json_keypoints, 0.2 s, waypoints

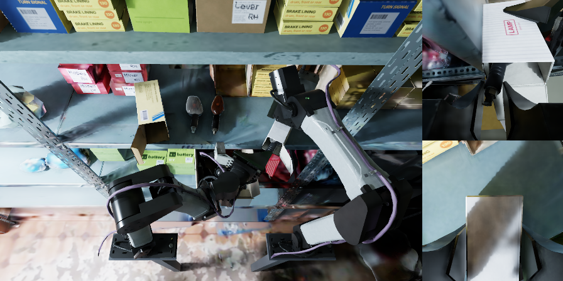R 349 -204 55, 62 -34 -70, -49 -87 0, 55. L 235 -132 11, 84 -54 4, -11 -10 99, 23. Camera -119 41 679, 52 -1 -85, 0 -100 1
{"right": {"points": [274.7, -162.9, 139.6, 367.5, -171.3, 55.1, 330.9, -236.9, 54.8]}, "left": {"points": [134.0, -66.3, 6.9, 232.3, -133.6, 32.8, 237.0, -129.4, -10.0]}}

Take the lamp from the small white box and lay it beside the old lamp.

{"right": {"points": [276.5, -162.0, 138.6, 360.0, -190.0, 55.1, 342.4, -220.5, 55.2]}, "left": {"points": [125.1, -64.6, 23.5, 225.4, -129.6, 38.0, 227.4, -127.9, 18.2]}}
